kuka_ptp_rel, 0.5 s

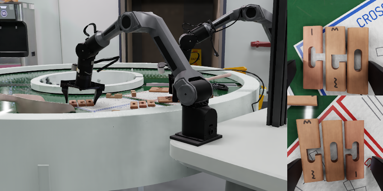R joints 45 121 -86 -6 48 -3, 344 2 27, 23 8 -97, 75 -65 12, 100. L joints 6 130 -99 -14 41 48, 536 317 22, 42 -11 -90, -52 -84 -13, 100. Camera -602 1057 288, 72 -67 -18, -69 -73 -1

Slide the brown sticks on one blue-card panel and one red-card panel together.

R: PTP_REL {A1 -2.98, A2 0.37, A3 -0.39, A4 8.32, A5 0.52, A6 -7.32}
L: PTP_REL {A1 2.05, A2 2.82, A3 -5.52, A4 -4.95, A5 7.22, A6 2.34}
